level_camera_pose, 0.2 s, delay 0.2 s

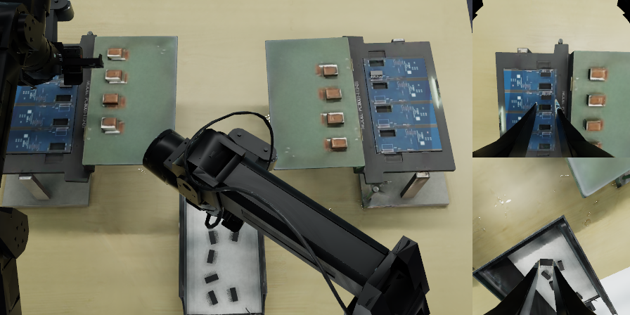R -19 843 291, 12 98 18, 83 0 -55, 19. L -295 803 506, -2 95 32, 100 1 2, 30. Camera 958, 0 91 41, 100 1 0
R495711323512598518583500445019 L426701377498595532600501502030

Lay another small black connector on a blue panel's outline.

R509698332511598517590498456006 L442697357497596527599500511030
